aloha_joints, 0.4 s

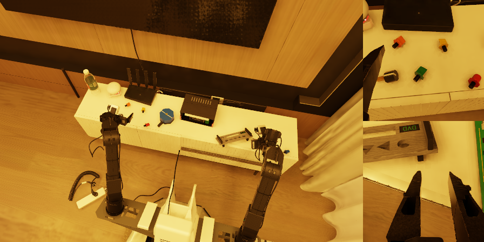R joints -9 97 -61 -14 19 -19, 472 -333 111, 64 20 -74, 34 -94 5, 24. L joints 31 93 -30 -73 -36 -3, 430 440 175, 93 -9 -35, -9 -100 0, 101. Camera -202 -51 1320, 49 12 -86, 24 -97 1
[0.540, 1.620, -0.531, -1.270, -0.621, -0.048, 1.00, -0.149, 1.700, -1.072, -0.243, 0.336, -0.324, 0.24]

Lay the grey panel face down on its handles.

[0.540, 1.620, -0.531, -1.270, -0.621, -0.048, 1.00, -0.139, 1.823, -1.307, -0.044, 0.386, -0.406, 0.24]
